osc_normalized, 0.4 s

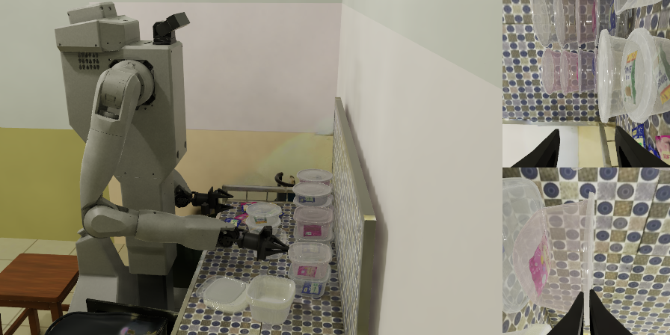R 544 -234 151, 98 -21 -6, 6 0 100, 5. L 292 185 127, 100 -8 0, 0 0 -100, 46. Camera 599 -1747 996, -11 93 -34, 99 11 0

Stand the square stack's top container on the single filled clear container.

[0.005, 0.002, -0.045, 0.001, 0.000, 0.000, 1.00, 0.000, 0.000, 0.000, 0.000, 0.000, 0.000, -0.03]
